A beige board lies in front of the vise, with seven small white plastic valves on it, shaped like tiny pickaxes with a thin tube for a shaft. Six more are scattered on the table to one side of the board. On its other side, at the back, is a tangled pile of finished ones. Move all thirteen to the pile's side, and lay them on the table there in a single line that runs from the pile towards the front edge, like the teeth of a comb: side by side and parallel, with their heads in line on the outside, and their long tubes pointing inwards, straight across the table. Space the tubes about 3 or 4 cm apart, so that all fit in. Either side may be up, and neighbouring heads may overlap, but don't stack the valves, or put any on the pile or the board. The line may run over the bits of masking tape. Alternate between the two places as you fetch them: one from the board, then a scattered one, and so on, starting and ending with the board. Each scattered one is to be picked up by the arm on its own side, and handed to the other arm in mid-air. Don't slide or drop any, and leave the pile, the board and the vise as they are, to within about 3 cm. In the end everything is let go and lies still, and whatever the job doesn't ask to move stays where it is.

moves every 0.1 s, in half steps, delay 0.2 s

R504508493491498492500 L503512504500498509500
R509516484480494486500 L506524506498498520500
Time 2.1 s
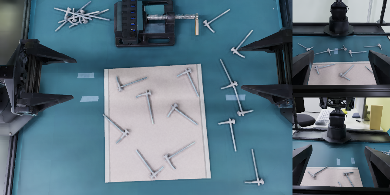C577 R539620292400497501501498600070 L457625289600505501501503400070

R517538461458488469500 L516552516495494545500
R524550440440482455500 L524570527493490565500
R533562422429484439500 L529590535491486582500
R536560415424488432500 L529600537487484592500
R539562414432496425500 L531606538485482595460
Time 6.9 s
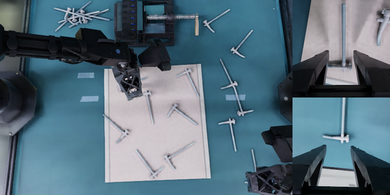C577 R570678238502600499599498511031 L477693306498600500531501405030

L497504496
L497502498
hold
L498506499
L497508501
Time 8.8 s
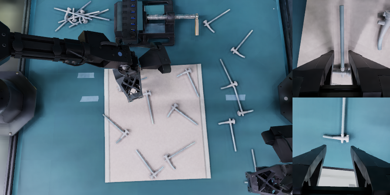C577 R570678238502600499599498511031 L477696306497600500531501405002

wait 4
R501508510
R505516516502502501500
R510540540502506501500 L500482500
R513562558503508499500 L499466502
R512568555503508499500 L481430517499508497498
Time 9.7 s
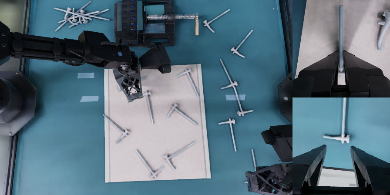C577 R570680240500600499599500511031 L477696306496600499531501405002

R511566545503506499500 L465400533500514496498
R510558531 L426406562500520496498
R510550524 L391432583501526498498
R510538519505500496500 L374462594500524500498
R508532514505500496500 L366482595500522500498
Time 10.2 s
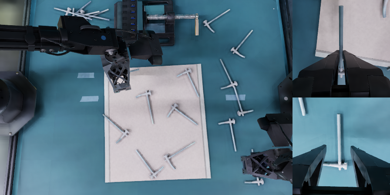C577 R571690246499600498600501506031 L469682311497600499518500402002

R508522514505500496500 L367500590500520500498
R510518515505500496500 L369508589500516500498
R510514515505500496500 L389520575500510500498
R508512514505500496500 L406526562500506500498
R508512514505500496500 L439546535
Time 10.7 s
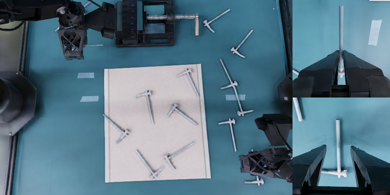C577 R571693246499600498600501506031 L439679333498600500499499400002

R510512515505500496500 L468560516
R508510509 L485570503
R504504505 L490576497
R503502504 L490564497
L491552495
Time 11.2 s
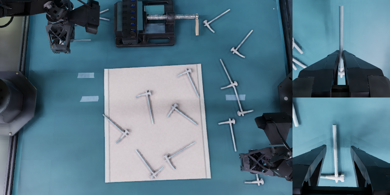C577 R572695248501600499600499506031 L433689338499600501497501400002

L491538495
L490528494
L490520494
L490516494
L490514494
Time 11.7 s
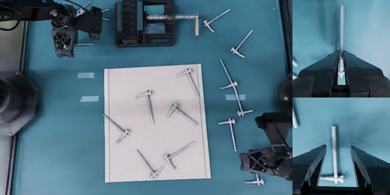C577 R572695248501600500600499506031 L433695338500600501497501400002

L490512494
L490512494
L490512494
L492508498
L494504499
L496504500
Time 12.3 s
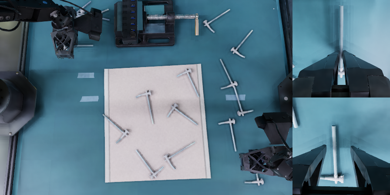C577 R572695248501600500600499506031 L432696337499600500497500400002

hold
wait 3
R500504500
R500508500
R500510500
R499510497
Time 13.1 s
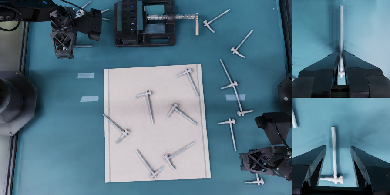C577 R572695248501600500600499506031 L432697337498600499497499400002

R500510500
R500510500
R500510500
R500510500
R500510500
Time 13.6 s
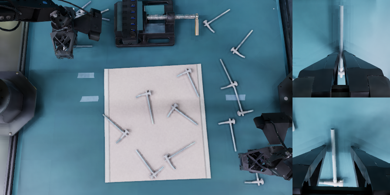C577 R572697248501600500600499506031 L432697337498600499497499400002

R500500500
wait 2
R500496500
R500496500
R500496500
R498496499
R499496497
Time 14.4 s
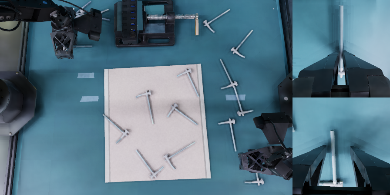C577 R572697248501600500600499506030 L432697337498600499497499400002

R499496497499500502470 L500500500500500500519
R499496497499500502470 L500500500500500500519
R499496497499500502484 L500500500499500502513
hold
hold
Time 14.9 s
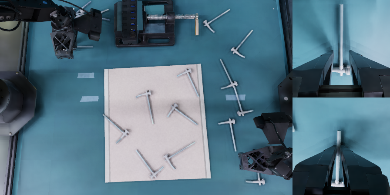C577 R572697248501600500600499506003 L432697337498600499497499400019

hold
L503498502
L503482502
L504468500501500498500
L515432490511500488500
L528400479519502479500
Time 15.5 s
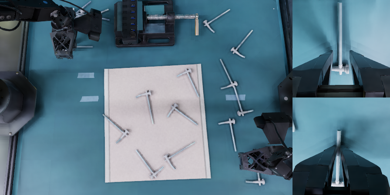C577 R572697248501600500600499506003 L431695337497600498497498400020

R500486500 L546394450530506459500
R499470502 L557404424538508445500
R487434507494494506498 L569424410537508427500
R473404508489488512498 L573442403530512418500
R447390521481480526498 L575458404519512410510
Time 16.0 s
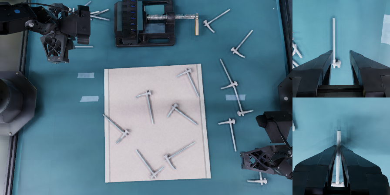C577 R573692249500600500600500507003 L442674327530593521499522402020

R430388534477474537498 L576466403512514406510
R415402544479468550498 L576470405498514405506
R441442531488480534498 L551480434494512437500
R439454535492478539498 L545486436492516445500
R459474523497484526498 L533494454495512460500
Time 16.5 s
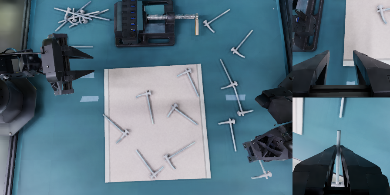C577 R560671256476596484593527525003 L458665308582552522509527404029

R441468536500480541498 L547490441486516451500
R458484525502484529498 L537494454486512460500
R440474537505480544498 L548488444484516452500
R457482527506486531498 L537492454487512463500
R442476538514482545498 L549490454485514462500
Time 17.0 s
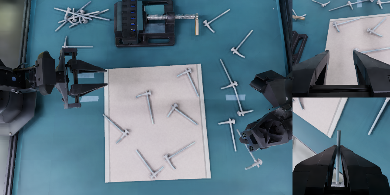C577 R550665261456587478576550541003 L468663299597522512508516402029

R426474546524472559498 L564484456483514461500
R408468561536470575498 L558484466487510470500
R403466567541476578498 L543490476494508483500
R403468562552480575498 L520496488498504492500
R401470561559482575498 L508498493
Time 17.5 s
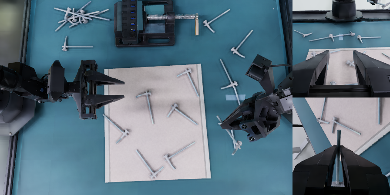C577 R537658270428566479542565563003 L479661292600501504504506400029

R398470562567490572498 L501498494
R396470563570494572498 L501498494
R389470562568502566498 L499498493
R382462562569508564498 L498498495
R387462549556510552498 L498498495
